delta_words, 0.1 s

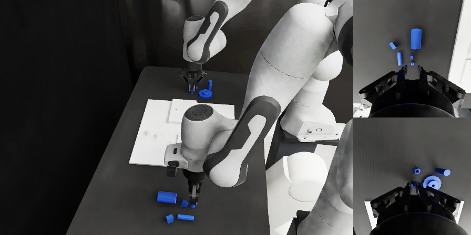R 72 844 1227, 0 100 0, 99 0 -11, 12. L 55 819 609, 0 100 0, 11 0 99, 32. Camera 880, 0 64 77, 100 0 0

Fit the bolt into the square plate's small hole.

R up 23 near 1 close 12 L right 0 tipaway 0 open 1
